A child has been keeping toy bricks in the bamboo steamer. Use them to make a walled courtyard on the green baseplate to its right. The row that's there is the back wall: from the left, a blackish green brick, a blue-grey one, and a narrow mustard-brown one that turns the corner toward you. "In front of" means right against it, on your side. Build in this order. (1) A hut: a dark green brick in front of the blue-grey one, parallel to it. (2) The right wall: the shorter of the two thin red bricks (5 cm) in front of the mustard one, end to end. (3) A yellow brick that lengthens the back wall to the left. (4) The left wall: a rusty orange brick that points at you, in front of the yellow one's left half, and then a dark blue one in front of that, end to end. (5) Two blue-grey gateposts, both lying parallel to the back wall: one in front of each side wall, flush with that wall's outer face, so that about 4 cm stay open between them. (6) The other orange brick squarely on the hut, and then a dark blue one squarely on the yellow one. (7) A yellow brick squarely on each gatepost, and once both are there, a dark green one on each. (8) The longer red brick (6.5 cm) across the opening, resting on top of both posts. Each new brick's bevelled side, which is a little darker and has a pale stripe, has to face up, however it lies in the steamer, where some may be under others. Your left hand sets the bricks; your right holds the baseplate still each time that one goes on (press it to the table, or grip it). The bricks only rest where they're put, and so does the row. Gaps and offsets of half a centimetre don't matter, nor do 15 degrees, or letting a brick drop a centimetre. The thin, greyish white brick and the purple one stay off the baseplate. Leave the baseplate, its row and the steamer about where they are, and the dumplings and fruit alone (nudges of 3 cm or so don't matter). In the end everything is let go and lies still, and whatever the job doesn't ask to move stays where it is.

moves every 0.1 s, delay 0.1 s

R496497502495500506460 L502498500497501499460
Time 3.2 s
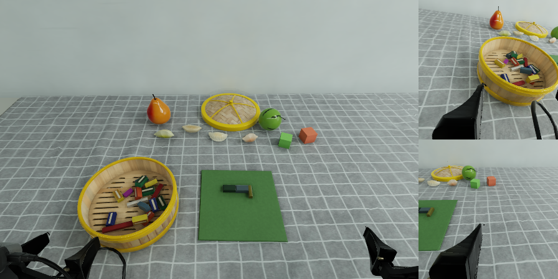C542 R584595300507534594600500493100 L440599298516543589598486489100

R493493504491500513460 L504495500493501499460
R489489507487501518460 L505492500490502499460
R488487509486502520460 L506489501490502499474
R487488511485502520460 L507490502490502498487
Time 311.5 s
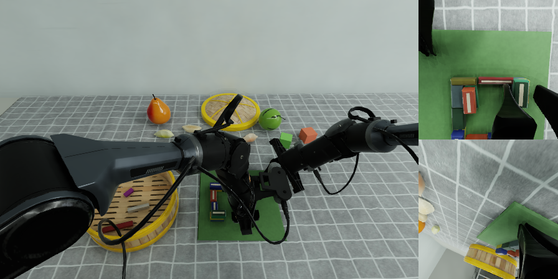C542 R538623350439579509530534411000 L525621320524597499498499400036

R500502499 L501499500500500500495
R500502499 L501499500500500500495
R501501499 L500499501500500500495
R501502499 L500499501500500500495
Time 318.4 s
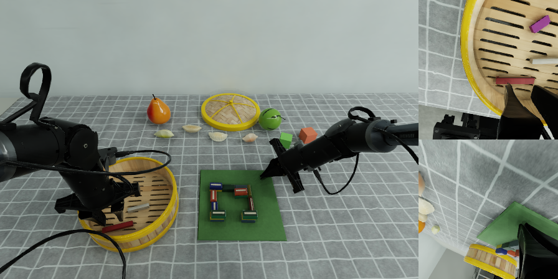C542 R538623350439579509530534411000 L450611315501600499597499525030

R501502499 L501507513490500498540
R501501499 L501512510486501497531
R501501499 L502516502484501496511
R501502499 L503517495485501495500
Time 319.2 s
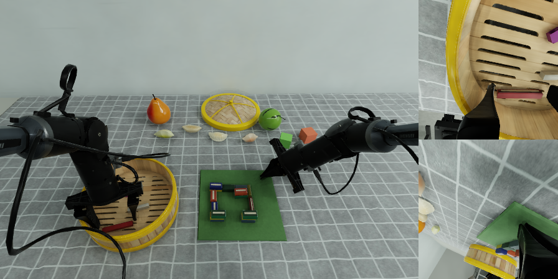C542 R538623350439579509530534411000 L449619317505598480597500526074

R501502499 L507504500
R501502499 L510503500
R501502499 L512503501
R501502498 L513502501
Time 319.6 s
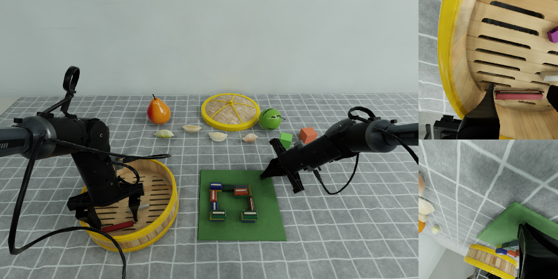C542 R538623350439579509530534411000 L450620317506598479597500526074

R501502499 L514502501
R500502499 L514501501
R500502498 L513501501
R501502499 L510501500
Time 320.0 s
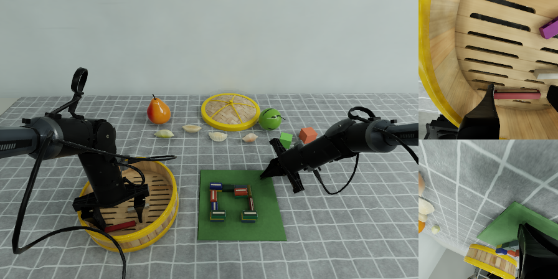C542 R538623350439579509530534411000 L453620317506598479597500525074

R501502499 L508501499
R501502499 L507501499
R500502498 L506501500
R500501499 L506501500
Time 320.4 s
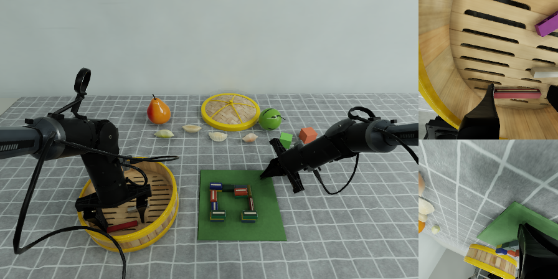C542 R538623350439579509530534411000 L454620317506598479597500525074

R501502499 L505501499
R501502499 L505501499
R501501499 L504501500
R501502499 L503501501
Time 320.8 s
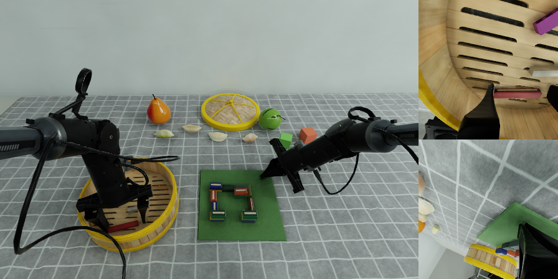C542 R538623350439579509530534411000 L454620316506597478597499525074

R501502499 L502501501
R500501498
R500501498
R500502499
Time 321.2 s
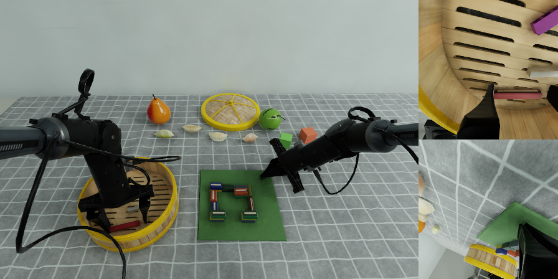C542 R538623350439579509530534411000 L455620316507597478597499525074

R501502499
R501502499 L497499499
R501501499 L495499499
R501501499 L496500497503499501500
R500502499 L497501494507499502500
R500501499 L497501494507499502500
R501501499 L497500496505500502500
R501502499 L497500497
R501502498 L497500497
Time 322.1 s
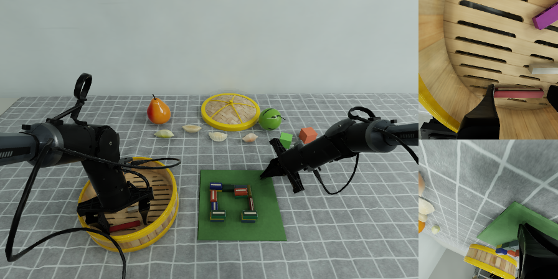C542 R538623350439579509530534411000 L455621316506598483596499527074

R501502499 L497500497
R501502499 L497500497
R500502498 L497500498
R500502498 L498500499
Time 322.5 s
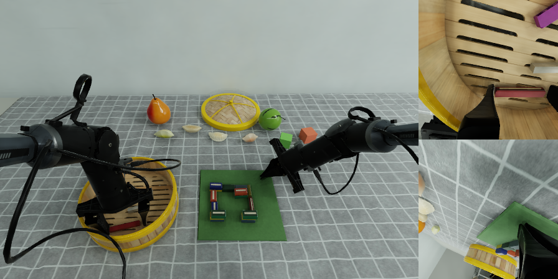C542 R538623350439579509530534411000 L455621315505598483596499526074

R501502499
R501501499
R501501499
R500502499
R500502499 L500500501500500500495
R501502499 L500500500500500500495
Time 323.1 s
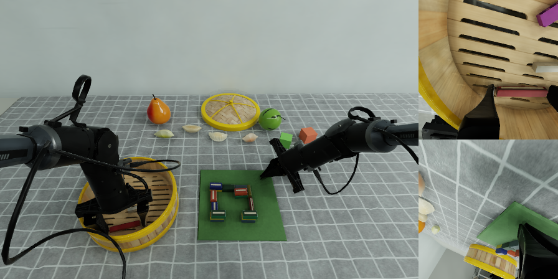C542 R538623350439579509530534411000 L454621315505599484597500526074

R501502499 L500500500500500500493
R501502499 L500500500500500500493
R500502498 L500500500500500500493
R500501499 L500500500500500500493
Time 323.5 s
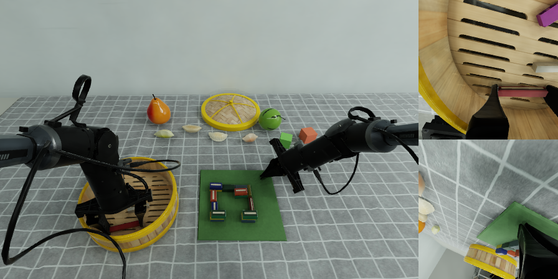C542 R538623350439579509530534411000 L454621315505599484597500526064

R501501499 L500500500500500500493
R501502499 L500500500500500500495
R501502499 L500500500500500500495
R501501499 L500500500500500500506
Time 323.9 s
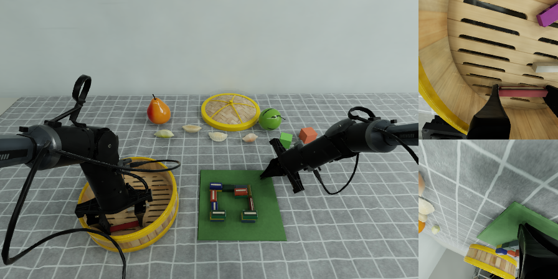C542 R538623350439579509530534411000 L454621315505599484597500526063

R501501499
R500502498
R500502498
R501502499
R501501499
R501501499
R500502498
R500502499 L501489500503500499500
R501502499 L502477500505500498500
R501501499 L504473500512500495500
R501502499 L505475498517501492500
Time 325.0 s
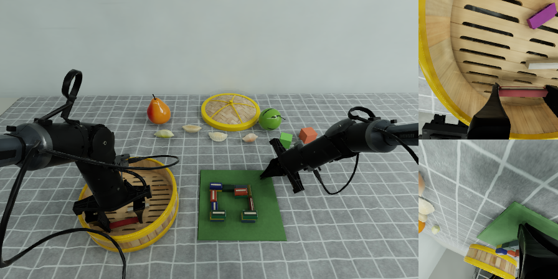C542 R538623350439579509530534411000 L455616316507599489596496526063

R501502499 L507477497520502491500
R500501498 L510479499522503490500
R500502498 L513479500523504489500
R501502499 L515479500523505489500
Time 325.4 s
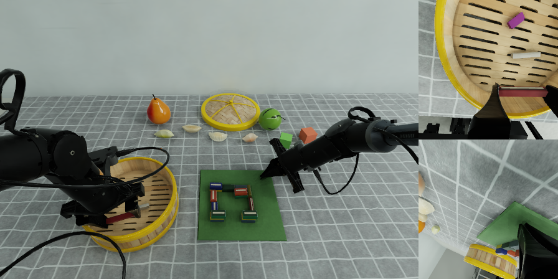C542 R538623350439579509530534411000 L456608314515598511596483522063

R501502499 L519481499523507490500
R501502499 L523483498523508490500
R500502498 L528485497522510490500
R500501499 L530487496521512490500
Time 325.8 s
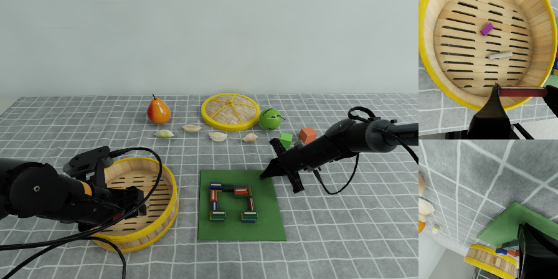C542 R538623350439579509530534411000 L462603313527590533594468509063

R501502499 L534489495521513490500
R501502499 L536490494520514490500
R501502499 L540491493520515490500
R501501499 L542492492520515490500
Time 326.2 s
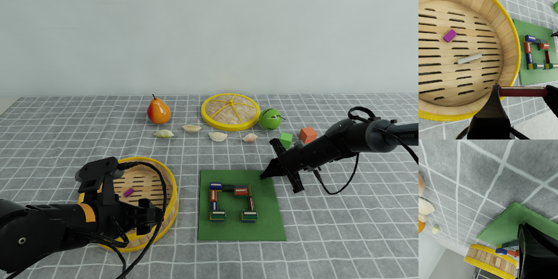C542 R538623350439579509530534411000 L472600310543578546590459486063

R501501499 L544494492519515492500
R500502498 L544496492518515493500
R500502498 L534498495513511495500
R501502499 L533504494512509498500
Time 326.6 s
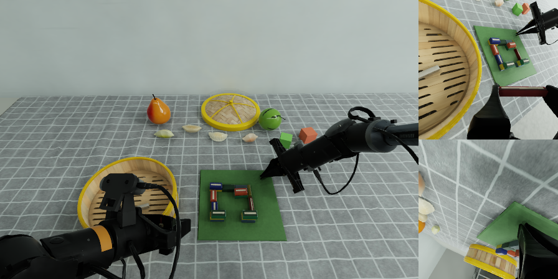C542 R538623350439579509530534411000 L486598306558563551581456462063

R501502499 L535510492512510500500
R501501499 L534510493513509501500
R501502498 L533516494514508504500
R500502499 L533521494516508506500
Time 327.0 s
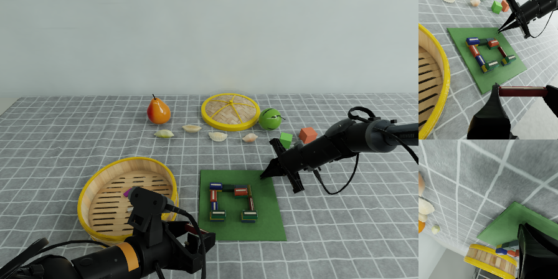C542 R538623350439579509530534411000 L498601302565556551575461447063

R500502498 L527521496515506506500
R501502499 L522522498515504507500
R501501499 L518522499515503507500
R501501499 L515521500514502507500
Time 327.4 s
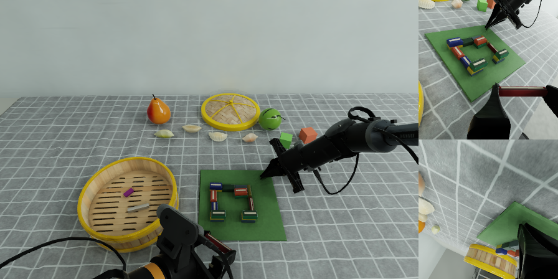C542 R538623350439579509530534411000 L506609299566553554572476435063

R501502499 L512513501511502505500
R501502499 L511509502510501504500
R500501498 L511508502509501503500
R500502498 L510508502508501503500
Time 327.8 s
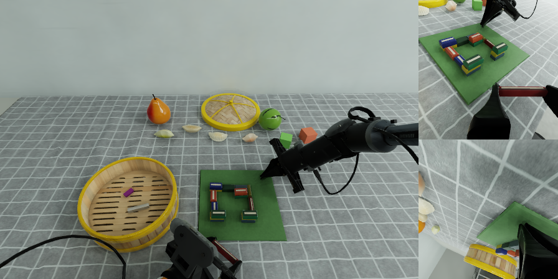C542 R538623350439579509530534411000 L509615298564551558571488431063

R501502499 L509507502507501502500
R501502499 L509506502507501502500
R501501499 L508506502507501502500
R500502498 L508506502507500502500
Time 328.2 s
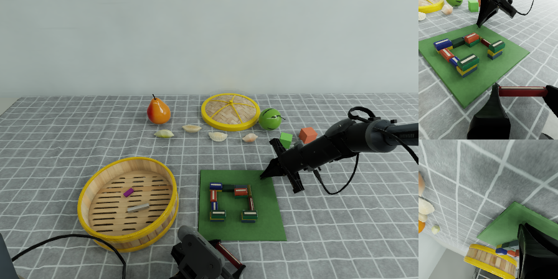C542 R538623350439579509530534411000 L511618298564549559570495429064

R500502499 L507505502506500501500
R501502499 L506503502504500501500
R501502499 L504501503
R501502499 L503500503
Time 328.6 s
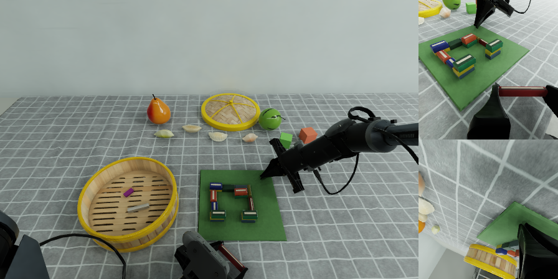C542 R538623350439579509530534411000 L513619298563548561569499428064

R501501499 L503500503
R501501499 L503500503
R500502498 L503500503
R500502498 L502500502
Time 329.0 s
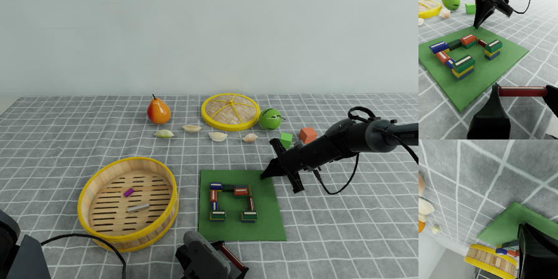C542 R538623350439579509530534411000 L513619298564547561569500428064

R500502499
R501502499
R501501499
R501502499
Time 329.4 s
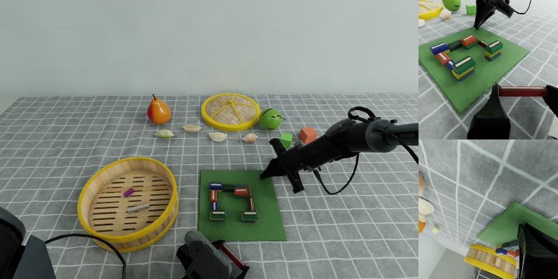C542 R538623350439579509530534411000 L513619298563547562570501428064

R501502499
R501502499 L500503500
R500501498 L500506499
R500501498 L500507499
R500502498 L501506499
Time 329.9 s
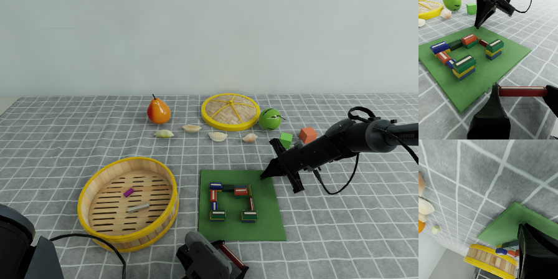C542 R538623350439579509530534411000 L513620299562547562570502428064

R501502499 L502506498
R501502499 L502505498
R501502499 L502503498
R501502499 L502501498
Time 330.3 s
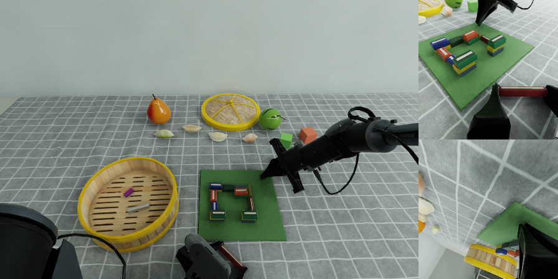C542 R538623350439579509530534411000 L513622299562547563570502429064

R500502498 L502500498
R500502498 L502500498
R500501499 L502500498
R501502499
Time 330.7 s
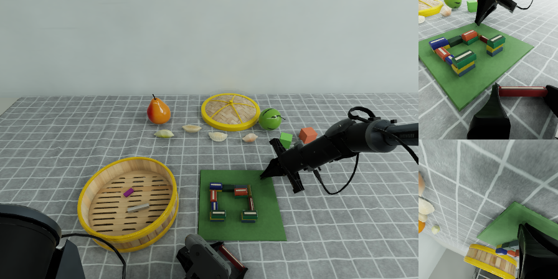C542 R538623350439579509530534411000 L513622299562547562570502429064

R501502499
R501501499
R501501499
R501502498
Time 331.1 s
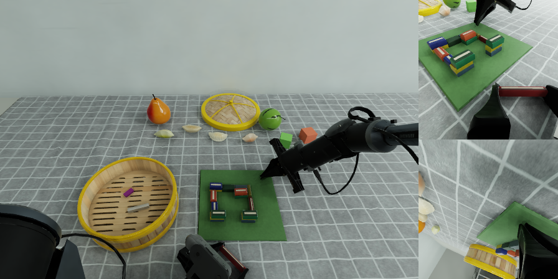C542 R538623350439579509530534411000 L513622298563547562570501428064

R500502498 L500500500500500499523
R500502499 L500500500500500499523
R501502499 L500500500501500500514
R501501499
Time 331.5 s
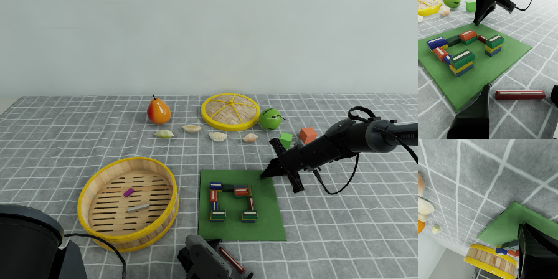C542 R538623350439579509530534411000 L514622298563546562570500428085

R501501499
R500502498
R500502499
R501501499
R501501499 L499493500497500499500
R501502499 L498486500493500498500
R501502498 L498485500486500497500
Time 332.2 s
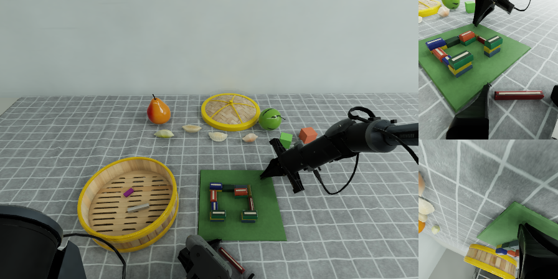C542 R538623350439579509530534411000 L514621298564546561569499428086

R500502498 L497489499480501498500
R500502498 L497492498476502499500
R501502499 L498492497475502500500
R501502499 L500490498476503504500
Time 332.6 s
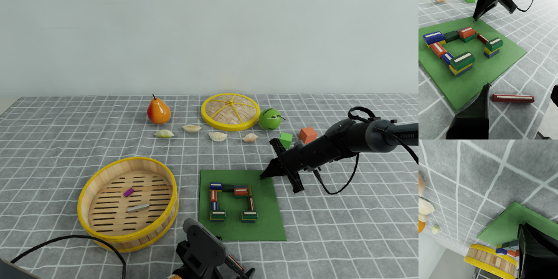C542 R538623350439579509530534411000 L514617298565556551569483430086

R501502499 L501489499477504507500
R501502498 L501496500480505513500
R501502498 L499503500483505517500
R500502499 L497509500487505521500
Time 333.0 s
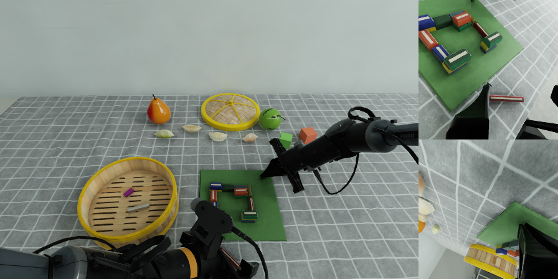C542 R538623350439579509530534411000 L515615299562571533568472433086

R500502498 L495510499489505523500
R501502498 L494512499493504525500
R501502499 L491514500495503526500
R501502499 L491513500498503526500
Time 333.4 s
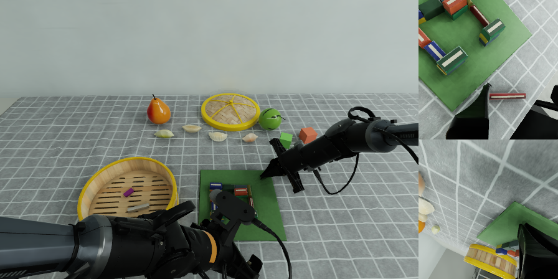C542 R538623350439579509530534411000 L516617299546586521570480431086

R501501499 L492512499499503526500
R500502498 L492511499500502519500
R500502498 L492510500500500512500
R501501499 L493510501500499507500
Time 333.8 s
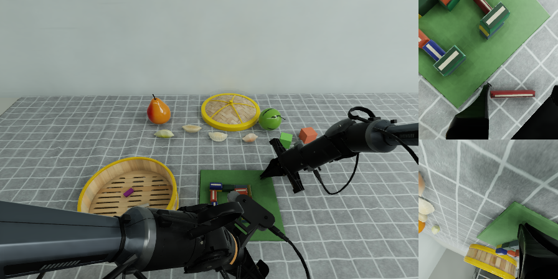C542 R538623350439579509530534411000 L516621298526595519569496428086

R501502499 L495510501500499505500
R501501499 L495506500500499503500
R501502499 L496503500
R501502499 L496500501
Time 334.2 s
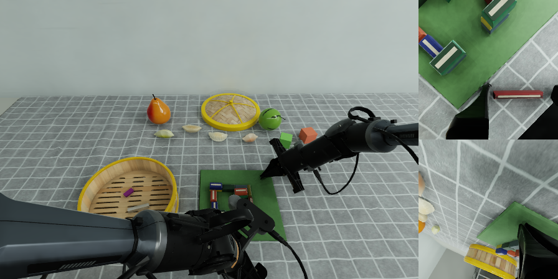C542 R538623350439579509530534411000 L515624298522596519570498428086

R500502498 L496500500
R500502498 L496500500
R501502498 L496501500
R501502499 L496500500
R501502499 L497500500
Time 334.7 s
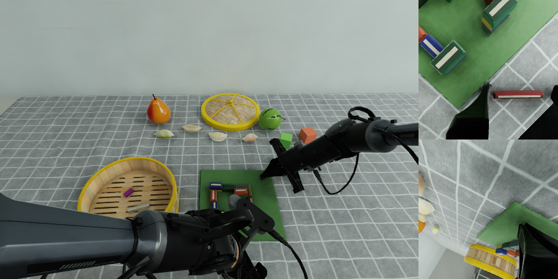C542 R538623350439579509530534411000 L515624298522596519570498429086

R501501498 L497501500
R500502498 L498500500
R500502498
R501502499
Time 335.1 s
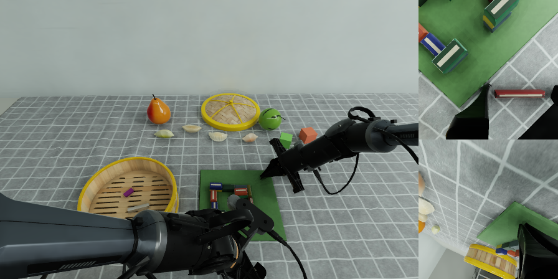C542 R538623350439579509530534411000 L514624298521596519570499429086

R501502499
R501502499
R501502498
R500502498 L500500500500500500495
R500502498 L500500500500500500495
R501501499 L500500500500500500493
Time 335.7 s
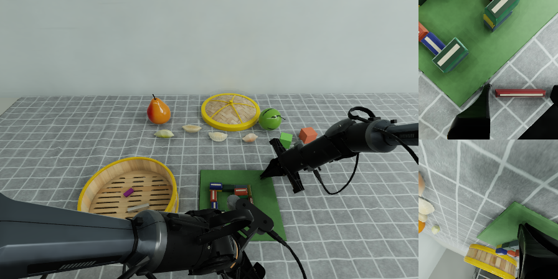C542 R538623350439579509530534411000 L514624298521596519570499429083

R501501499 L500500500500500500493
R501502499 L500500500500500500493
R500502498 L500500500500500500493
R501501499 L500500500500500500493
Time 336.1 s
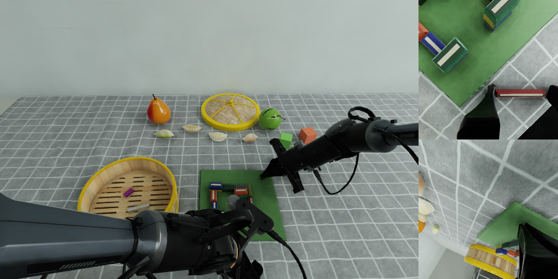C542 R538623350439579509530534411000 L514624298521596519570499429073

R501501499 L500500500500500500493
R501502499 L500500500500500500493
R500502498 L500500500500500500493
R501502498 L500500500500500500493
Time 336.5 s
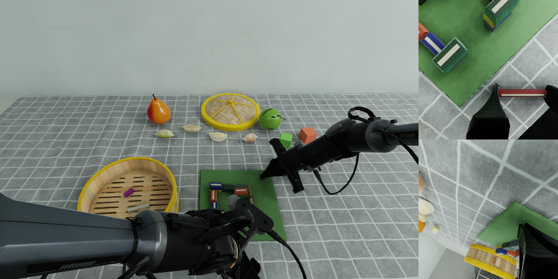C542 R538623350439579509530534411000 L514624298521596519570499429064

R501502499 L500500500500500500495
R501501499 L500500500500500500495
R500501498 L500500500500500500506
R500501498
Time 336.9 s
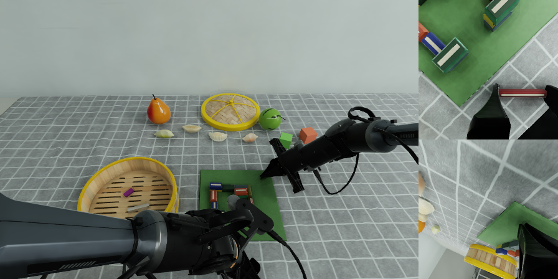C542 R538623350439579509530534411000 L514624298521596519570499429064

R501502499
R501502499
R501502499
R501502498
R501502498
R501502498
R500502498 L500488501500498500500
R500502498 L500475502499495501500
R501501499 L501469508499487500500
R501502499 L504468512499480499500
R501502499 L504476519499476499500
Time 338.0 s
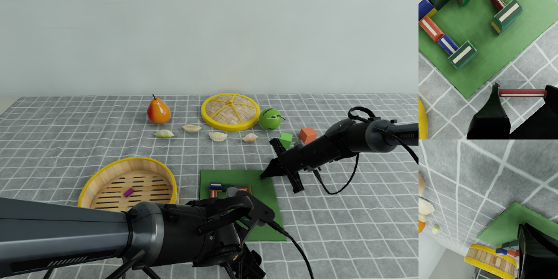C542 R538623350439579509530534411000 L513618300517596520576501434064

R500501498 L504483524499474500500
R501502498 L503491529500474500500
R501502499 L501497531500474501500
R501502499 L499499522500482501500
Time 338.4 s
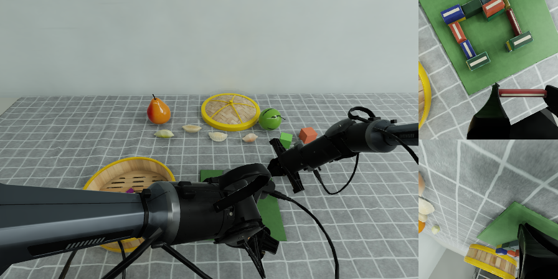C542 R538623350439579509530534411000 L516612307512596524590499457064

R500502498 L499499520500484501500
R500502498 L500500520501484500500
R501501499 L501500521501484500500
R501502499 L500500515501489500500
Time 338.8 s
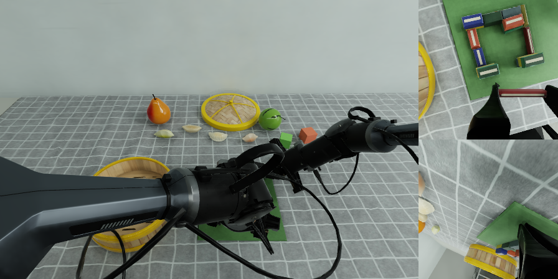C542 R538623350439579509530534411000 L516612313507596526597500475064

R501502499 L499501513501490500500
R500502498 L499501512501491500500
R500502498 L500501513501491500500
R501502499 L500501513501491500500
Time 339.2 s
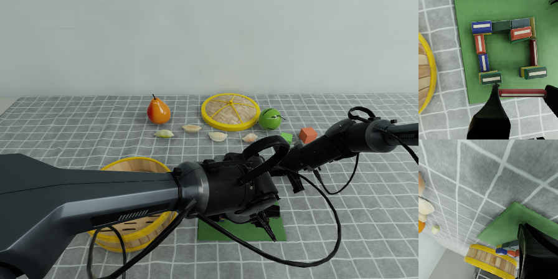C542 R538623350439579509530534411000 L516612317505596528599499486064

R501502499 L500501513501491500500
R501502499 L500502513501491500500
R501502498 L499502511500493501500
R500501499 L499501507500496501500
